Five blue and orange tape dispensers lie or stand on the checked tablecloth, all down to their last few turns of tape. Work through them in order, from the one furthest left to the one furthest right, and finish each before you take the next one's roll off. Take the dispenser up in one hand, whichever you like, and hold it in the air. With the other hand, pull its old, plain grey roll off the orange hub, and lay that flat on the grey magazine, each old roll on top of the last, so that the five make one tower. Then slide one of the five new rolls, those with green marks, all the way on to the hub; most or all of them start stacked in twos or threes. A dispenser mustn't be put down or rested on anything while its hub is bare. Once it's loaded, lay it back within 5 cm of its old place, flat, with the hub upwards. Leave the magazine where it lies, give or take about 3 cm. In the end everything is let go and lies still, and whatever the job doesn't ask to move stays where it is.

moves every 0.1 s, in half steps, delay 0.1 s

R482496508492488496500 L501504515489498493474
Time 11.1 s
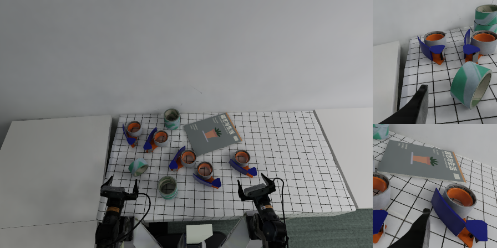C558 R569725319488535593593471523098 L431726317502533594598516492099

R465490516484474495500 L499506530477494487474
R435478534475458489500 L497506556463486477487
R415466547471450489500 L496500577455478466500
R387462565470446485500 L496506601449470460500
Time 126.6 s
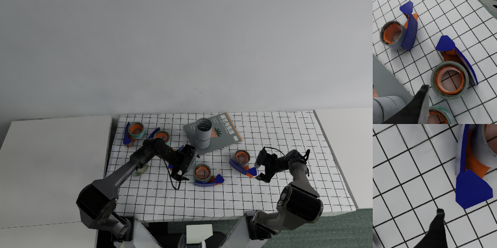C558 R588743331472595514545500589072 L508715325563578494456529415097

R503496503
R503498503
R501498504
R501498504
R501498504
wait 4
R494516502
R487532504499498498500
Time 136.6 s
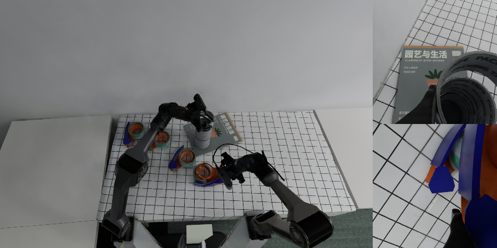C558 R544729327470593520444466575042 L524706381570567524535497406083

hold
hold
L499512498498500507490
L501520496496500512490
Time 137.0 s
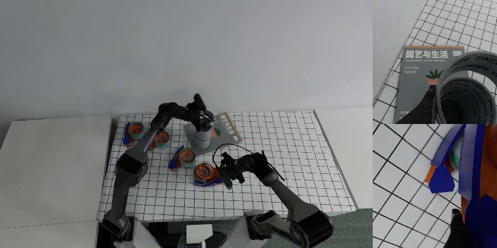C558 R544729327470593520444466575042 L524706382570567525535498406083

L503530495496502512490
L503542491493502511490
L507540489492504509490
L509536489494504506490
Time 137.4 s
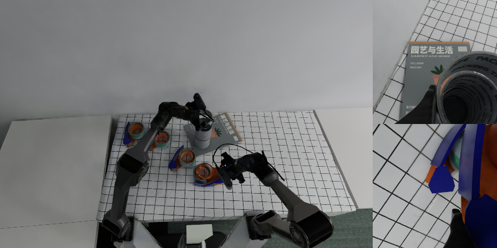C558 R544729327470593520444466575042 L522707383566570526536501407083

L509530489493502504490
L509524489494502502490
L509524489494502502490
L509520491
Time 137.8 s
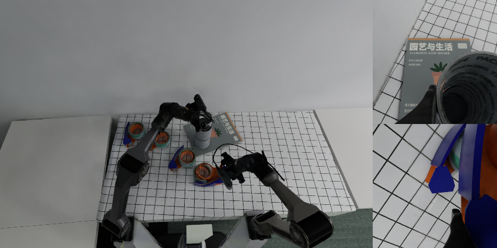C558 R544729327470593520444466575042 L522709383565571525536500407083

L509516491496502501516
L509514491496502501516
L508514493496502501513
L504512494
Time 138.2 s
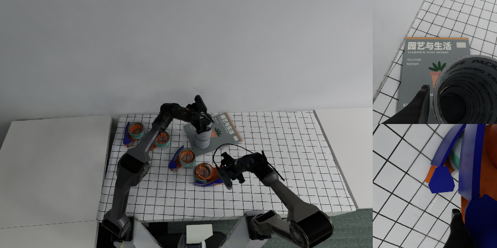C558 R544729327470593520444466575042 L523710382565572525536500407096

L501510497
L499508498
L499506498
L496500501
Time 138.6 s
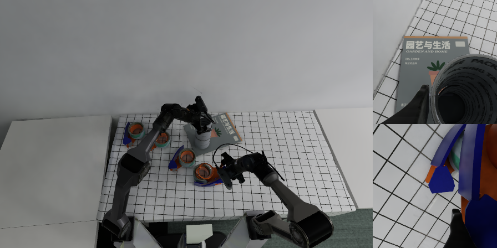C558 R544729327470593520444466575042 L523711381565572524535499407097

L494494502
L487474498
L480454496
L470428493
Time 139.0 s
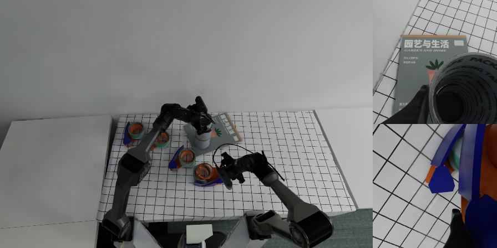C558 R544729327470593520444466575042 L523711381565573523535498406097

L459406491
L442416477512500511500
L430436462520502523500
L411476443527510544500
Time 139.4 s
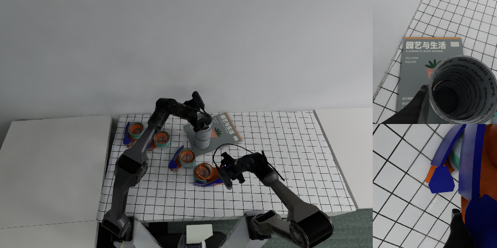C558 R544729327470593520444466575042 L519701379565573522535498406097

L397510431528518560500
L384544417527530575500
L375564409526536584500
L365582404522544590500
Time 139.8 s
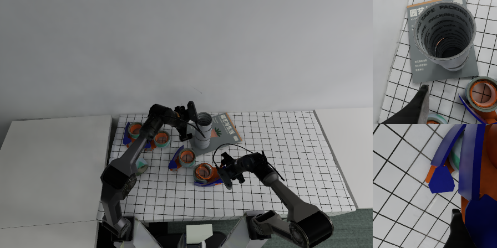C558 R544729327470593520444466575042 L501702366540587529520522405097

L358592402518548593500
L356600405516550594500
L358604408516552592500
L365602418514554586500
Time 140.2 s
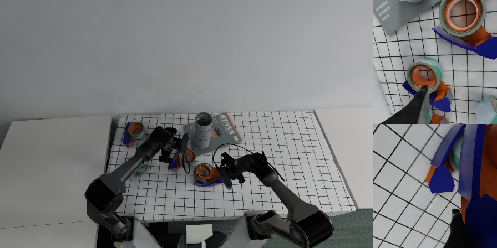C558 R544729327470593520444466575042 L480716350505596529485529406097

L372600425511554583500
L385590439508552575500
L396584448508550569500
L418566468508544554500
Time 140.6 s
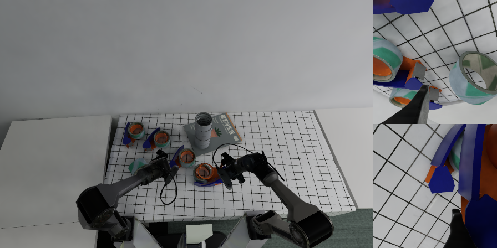C558 R544729327470593520444466575042 L458734335469588535445514417097

L435550484508538542500
L463526497506524525500
L485510505504512513500
L496500508502506506500
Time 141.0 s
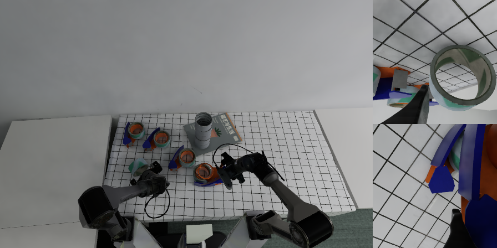C558 R544729327470593520444466575042 L446744330457577546427499432097

L497500505
L497500503
L495498504
L495498504
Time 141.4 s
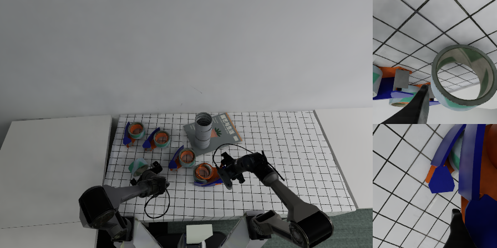C558 R544729327470593520444466575042 L447744330457577547426500433097

L496500501
L496500501
hold
hold
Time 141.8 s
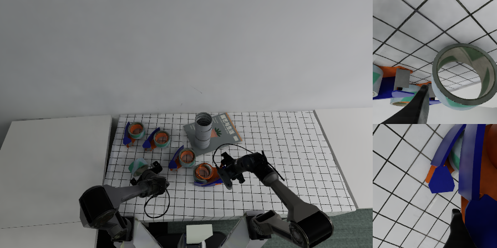C558 R544729327470593520444466575042 L446744331456576548425499433097

hold
L487500513
L477500525
L468504536
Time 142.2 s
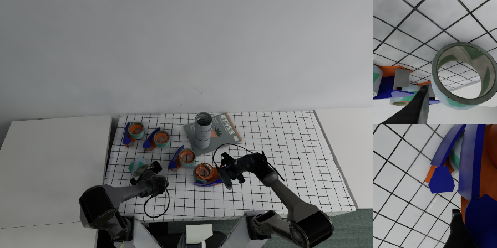C558 R544729327470593520444466575042 L445744332456576548425498433097

L467508540
L472520537
L478532530
L486546522
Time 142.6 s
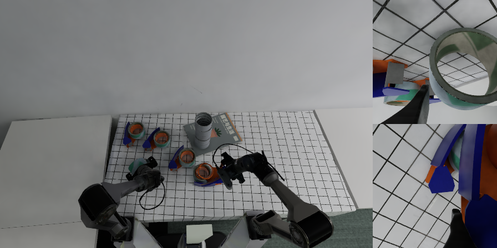C558 R544729327470593520444466575042 L439746337455576547425497433097

L492554515
L499546509
L502536506
L503520503
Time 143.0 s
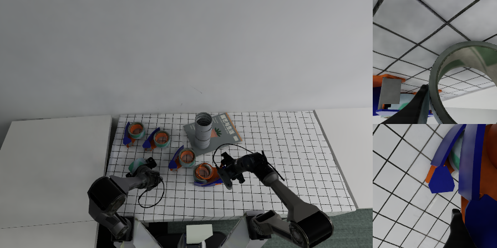C558 R544729327470593520444466575042 L438754340455576547425497434097

L503510501
L500504500501498497460
L500504500501498497460
L500502500501498497460
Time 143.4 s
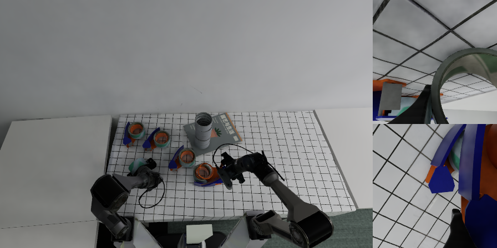C558 R544729327470593520444466575042 L438755340456576548424497435090

L500502500501498497460
L501502497499498498460
L501492497
L502480499
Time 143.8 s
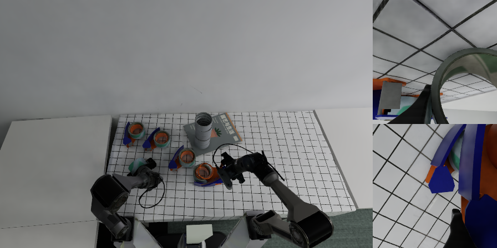C558 R544729327470593520444466575042 L438755340456576548425498434090

L502458499
L503434501
L520414496501500489490
L535404486500504481490
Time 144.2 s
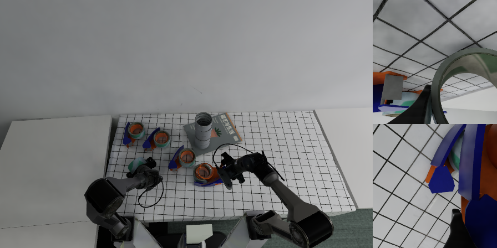C558 R544729327470593520444466575042 L438750339457577547424499434090

L566398472495506466490
L590394460491510454490
L615390447487512441490
L631388437484514434490
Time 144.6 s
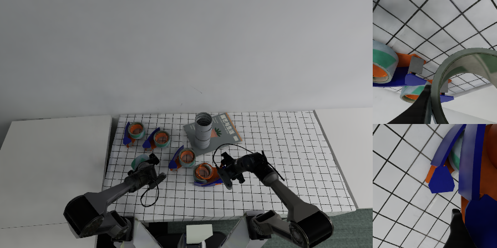C558 R544729327470593520444466575042 L449735336475585546424512436090

L646390432480512429490
L656392431477512423490
L668400434472508423490
L673404436470506423490
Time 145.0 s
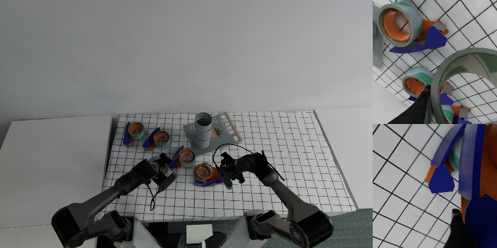C558 R544729327470593520444466575042 L472719326511592537431533436090

L676418446470504428490
L676434454466502431490
L671460470468498441490
L665476483470498449490
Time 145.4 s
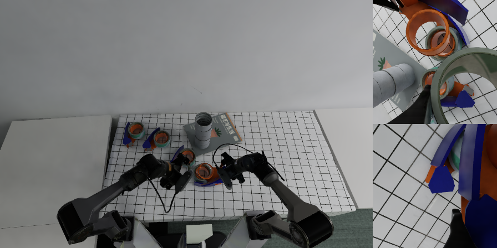C558 R544729327470593520444466575042 L499711318544587520445544429090

L644490494478498461490
L625498501485500467490
L580498505491498480490
L546498510496498489490
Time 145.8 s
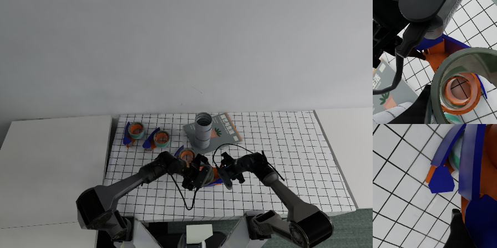C558 R544729327470593520444466575042 L518714318557581510454542422090

L523490507497498492490
L516486505499500492490
L516480503501500491490
L516476503501500491490
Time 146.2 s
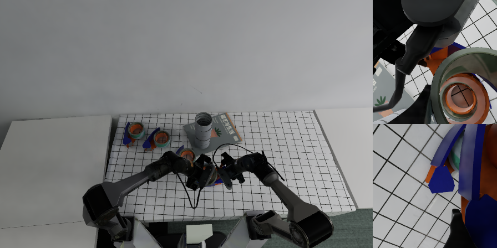C558 R544729327470593520444466575042 L522717318558581508455540420090

L514476504502500493490
L513476502501500491490
L513474502501500491490
L511476501502500493490
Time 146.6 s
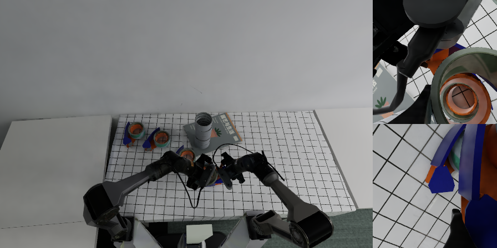C558 R544729327470593520444466575042 L523717319559581508455540420090

L509478501502500493490
L506484500
L504490499
L502492499
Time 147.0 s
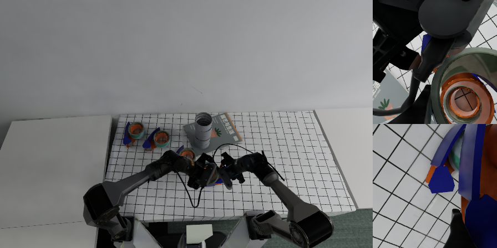C558 R544729327470593520444466575042 L524715319560579508456541420090

L500494500
L500494500
hold
hold
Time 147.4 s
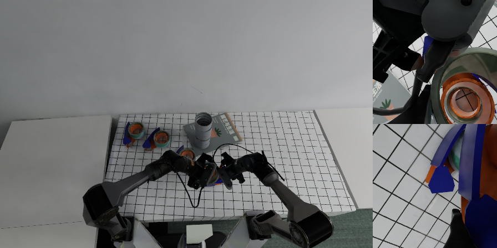C558 R544729327470593520444466575042 L524715319561579508456542420090

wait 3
L501506502
L503510503499500503490
L504522505497500505490
L506534504494500508490
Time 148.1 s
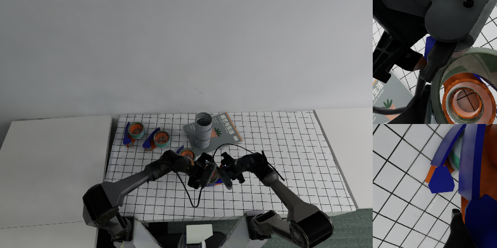C558 R544729327470593520444466575042 L525714319561579509457543421090

L504540505492498509490
L502536506494498508490
L500528506496498506490
L499524509496498506490
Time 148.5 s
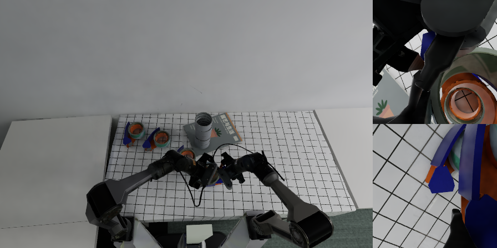C558 R544729327470593520444466575042 L525718320559580507456540420090

L495522510496496506490
L494522513496496506490
L494522513494496502490
L492522513494496500490
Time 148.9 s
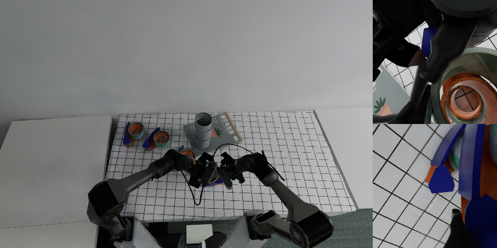C558 R544729327470593520444466575042 L525719321558581507457539419090

L494528513490496495490
L494536513486496490490
L494544515484494484490
L494546515483494480490
